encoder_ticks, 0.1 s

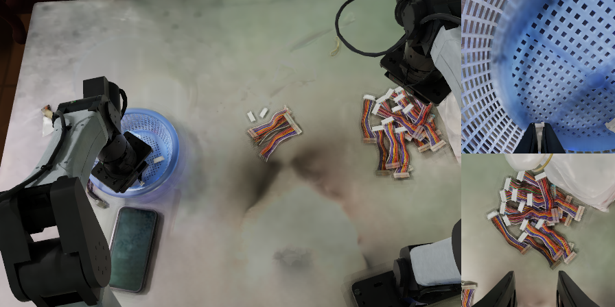R joints -11 87 81 -76 11 51, 275 -320 193, 10 -22 -97, -90 -44 0, 31. L joints -8 117 80 -58 0 -44, 349 182 25, -8 2 -100, 59 -81 -6, 7. Camera 2 -2 864, 37 -1 -93, -30 -95 -11
1919,3033,2966,1184,2175,2633,31,1958,3375,2957,1393,2047,1545,7

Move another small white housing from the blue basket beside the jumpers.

1919,3033,2966,1184,2175,2633,32,1958,3340,3050,1310,2048,1545,4
